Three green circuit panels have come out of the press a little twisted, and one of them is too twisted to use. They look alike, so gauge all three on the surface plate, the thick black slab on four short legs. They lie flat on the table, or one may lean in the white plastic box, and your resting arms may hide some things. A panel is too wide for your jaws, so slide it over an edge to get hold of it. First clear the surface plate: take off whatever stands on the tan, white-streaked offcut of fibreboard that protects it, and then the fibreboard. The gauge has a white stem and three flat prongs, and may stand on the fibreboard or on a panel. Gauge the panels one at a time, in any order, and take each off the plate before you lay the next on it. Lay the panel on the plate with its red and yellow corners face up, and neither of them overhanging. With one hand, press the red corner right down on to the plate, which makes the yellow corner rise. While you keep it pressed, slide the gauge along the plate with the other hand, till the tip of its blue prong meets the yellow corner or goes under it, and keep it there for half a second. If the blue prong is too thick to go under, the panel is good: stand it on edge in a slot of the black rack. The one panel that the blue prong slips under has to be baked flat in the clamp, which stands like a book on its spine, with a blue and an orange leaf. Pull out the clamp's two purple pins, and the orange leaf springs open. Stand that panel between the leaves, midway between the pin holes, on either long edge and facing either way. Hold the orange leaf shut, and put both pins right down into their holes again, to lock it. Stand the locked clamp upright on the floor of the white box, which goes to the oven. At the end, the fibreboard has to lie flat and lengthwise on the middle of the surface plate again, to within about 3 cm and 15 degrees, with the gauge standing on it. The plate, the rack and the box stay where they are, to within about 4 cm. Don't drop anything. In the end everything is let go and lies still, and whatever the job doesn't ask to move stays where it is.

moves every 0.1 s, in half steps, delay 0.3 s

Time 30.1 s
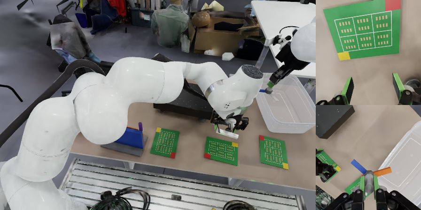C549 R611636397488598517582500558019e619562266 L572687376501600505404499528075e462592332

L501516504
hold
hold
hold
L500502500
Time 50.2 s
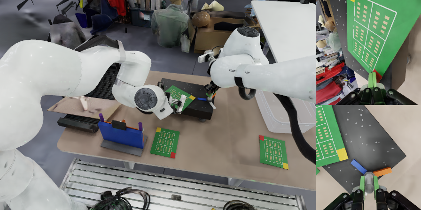C549 R558666411488598517582500558019e602568291 L503673417516570570484572432000e423565312

R502510500 L498518498
R500510500 L498518498
R500510500 L498518498
R496510501 L498518498
R492510502 L498518498
R488510502 L498518498
R488510502 L498518498
R500500500 L498518498
R500500500 L498518498
L498518498
L498518498
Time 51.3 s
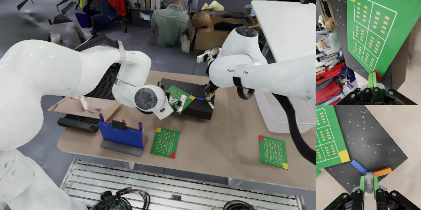C549 R557666412488598518582500558019e601569292 L503673417516570570484572432000e423565312

L498518498
R498500502 L498518498
R498500502 L498518498
L498518498
L498518498
L498518498
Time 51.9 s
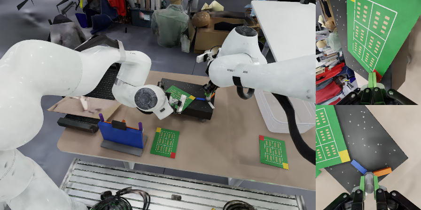C549 R557666412488598517582500558019e601569292 L503673417516570570484572432000e423565312

L498518498
L498518498
L498518498
L497518496
L497518496
L497518496
L497518496
L497518496
L497518496
L497518496
L497518496
L497518496
R496500501 L497518496
R494500501 L497518496
R492500502 L497518496
R494500499 L497518496
R492500500 L497518496
R492500500 L497518496
R492500502 L497518496
